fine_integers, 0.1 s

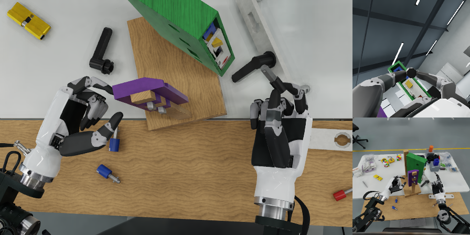R 408 -165 253, 74 26 62, 67 -36 -65, 13, tips -3 119 202, -4 153 207, -13 120 143, -34 125 144, -52 130 146. L 364 63 253, 32 -94 13, 95 32 -1, 26, tips 11 112 206, 12 159 211, 20 119 144, 41 125 145, 59 131 146. Camera 317 -162 859, 6 22 -97, 12 -97 -21
40849,-16492,25328,-9783,3221,-16962,1336,-328,11904,20236,-376,15325,20719,-1275,12024,14343,-3383,12453,14443,-5192,13038,14623,36431,6327,25304,8770,12461,-10172,2627,1078,11213,20573,1227,15910,21074,2023,11927,14396,4058,12540,14493,5854,13073,14564

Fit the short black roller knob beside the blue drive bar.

41209,-15790,26159,-10364,1682,-17399,0,-326,11860,20248,-376,15350,20733,-1275,12024,14343,-3382,12454,14440,-5192,13038,14623,36431,6323,25294,8766,12462,-10162,3244,1078,11284,20557,1226,15852,21051,2019,11931,14379,4057,12540,14493,5854,13073,14564
